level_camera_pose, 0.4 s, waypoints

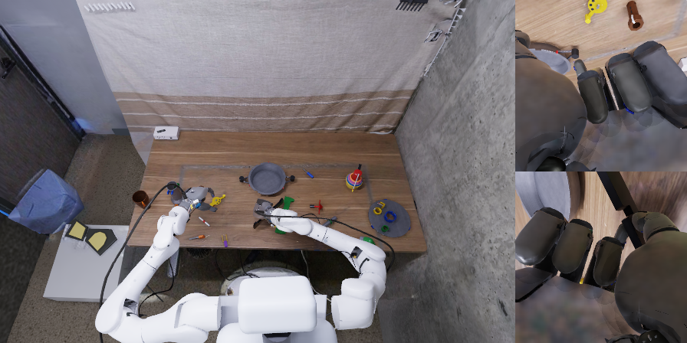R 22 1347 603, 33 88 33, 71 0 -70, 9, tips -43 -156 227, -43 -169 227, -22 -142 136, 2 -144 130, 17 -149 127. L -221 1191 592, 27 96 2, -28 6 96, 58, tips -78 136 216, -78 204 217, -40 150 120, -16 154 117, 1 158 112. Camera 1402, -1 84 54, 100 2 0
R505837401533588533571500430009t500500500i500500500m500500500r500500500l500500500 L445798398527596502472506596058t500500500i500500500m500500500r500500500l500500500

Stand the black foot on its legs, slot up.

R505839402535587536572500431000 L445798398527596502472506596060
